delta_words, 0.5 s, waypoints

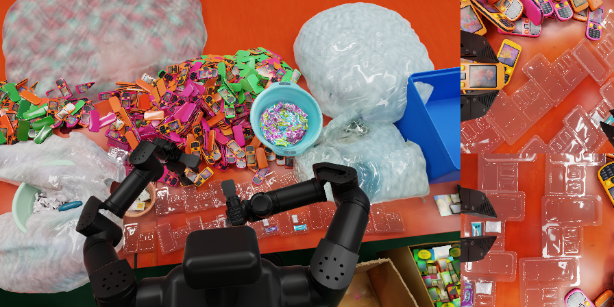R 4 1196 219, -4 100 2, 97 3 25, 31. L -182 1182 411, 28 96 -7, -42 6 -91, 44. Camera 1261, -2 92 40, 100 2 0

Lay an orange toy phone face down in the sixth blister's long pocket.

R right 16 up 74 away 36 tipaway 11 ccw 2 tipleft 28 open 11 L right 43 up 75 near 7 tipnear 24 ccw 14 tipright 22 close 44
